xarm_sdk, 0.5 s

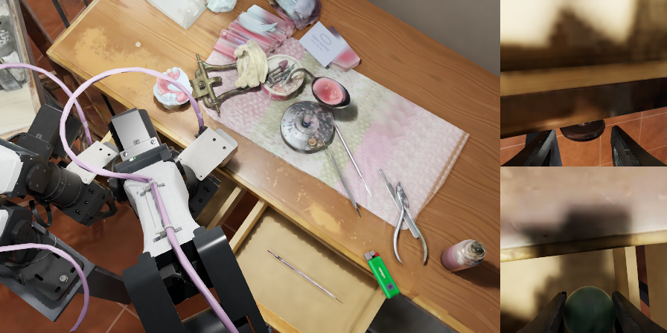R 242 65 10, 37 -8 -93, -11 -99 4, 30. L 124 198 -50, 16 -30 -94, -1 -95 31, 39. Camera 92 -133 887, 24 16 -96, 56 -83 0
right.set_servo_cartesian([242.5, 65.0, 9.9, 177.5, -22.2, -5.6])
right.set_gripper_position(286)
left.set_servo_cartesian([124.4, 197.6, -50.4, 161.9, -9.0, 2.5])
left.set_gripper_position(373)

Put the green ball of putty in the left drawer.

right.set_servo_cartesian([242.4, 78.5, -45.5, 179.4, -24.6, -2.2])
right.set_gripper_position(222)
left.set_servo_cartesian([124.6, 197.6, -50.4, 161.9, -9.0, 2.5])
left.set_gripper_position(362)
